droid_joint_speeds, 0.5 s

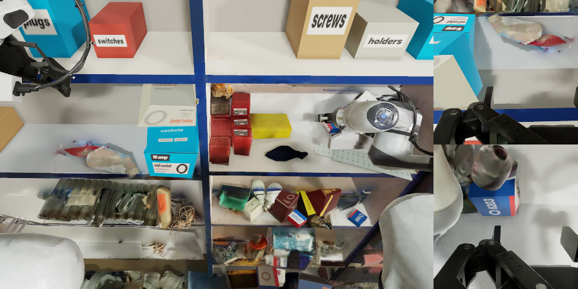R joints 98 -73 -113 -118 -144 151 75, 675 -407 422, 78 -2 -63, 0 100 -3, 69. L joints 2 -63 8 -161 6 127 5, 349 365 736, 47 2 -88, 0 100 2, 88. Camera -110 -2 1035, 72 2 -69, 2 -100 0

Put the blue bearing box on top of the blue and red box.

[-0.03, -0.08, 0.03, 0.00, 0.02, -0.04, -0.10, 0.21, 0.00, 0.00, 0.00, 0.00, 0.00, 0.00, 0.00, 0.00]
